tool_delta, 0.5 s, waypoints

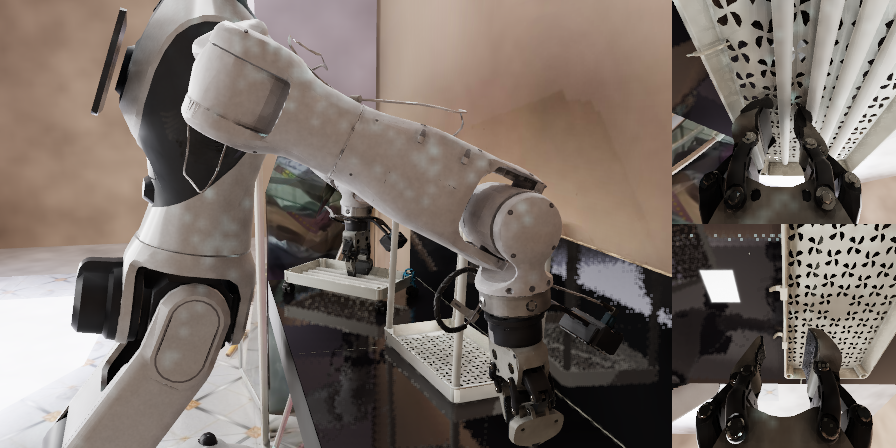R 216 358 627, 14 99 3, 21 -1 -98, 43. L 49 399 1447, 0 100 0, -58 0 -82, 22. Camera 448, 0 19 98, 100 0 0

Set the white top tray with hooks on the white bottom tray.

R500500500500500500501 L498501473500500500501
